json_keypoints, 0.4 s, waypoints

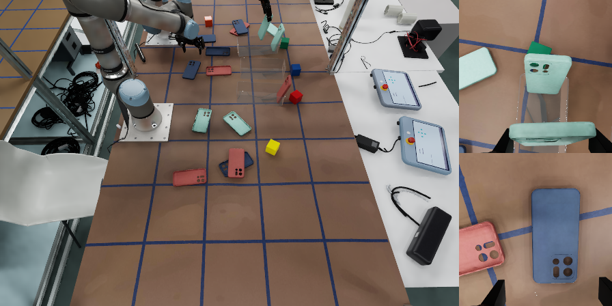R 216 39 108, 1 2 -100, -98 22 0, 88. L 643 196 216, 28 4 -96, 18 -98 1, 74. Camera 431 -1136 1006, -1 50 -87, 100 -1 -1
{"right": {"points": [215.5, 35.8, 227.6, 269.3, 26.9, 107.7, 163.5, 50.5, 107.5]}, "left": {"points": [609.3, 191.3, 331.0, 651.3, 149.9, 216.5, 634.7, 242.0, 215.3]}}

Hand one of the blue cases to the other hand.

{"right": {"points": [193.5, 15.9, 178.0, 245.8, 3.8, 57.9, 140.8, 29.2, 58.1]}, "left": {"points": [642.7, 200.0, 291.5, 686.6, 168.0, 178.8, 680.2, 238.1, 178.5]}}
